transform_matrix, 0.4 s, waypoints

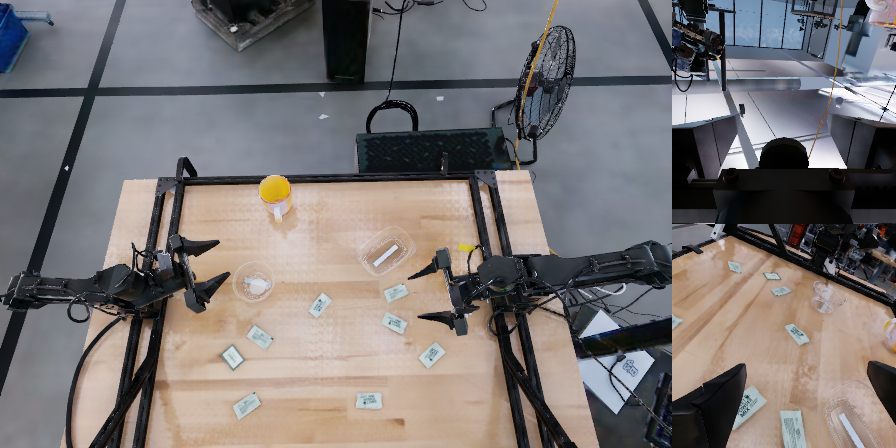R -20 -202 163, -6 91 -41, 91 22 36, 80. L 63 232 196, 40 -91 5, 91 39 -13, 80. Camera -211 -28 996, 40 0 -91, -2 -100 -1
right matrix: -0.418 0.907 -0.059 -0.020 0.347 0.220 0.912 -0.202 0.840 0.360 -0.406 0.163; gripper: 0.080
left matrix: -0.099 0.910 0.402 0.063 -0.100 0.393 -0.914 0.232 -0.990 -0.130 0.052 0.196; gripper: 0.080

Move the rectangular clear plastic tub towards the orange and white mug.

right matrix: -0.574 0.819 -0.007 0.029 0.604 0.429 0.671 -0.189 0.552 0.381 -0.741 0.124
left matrix: -0.099 0.910 0.402 0.063 -0.099 0.393 -0.914 0.232 -0.990 -0.130 0.052 0.196
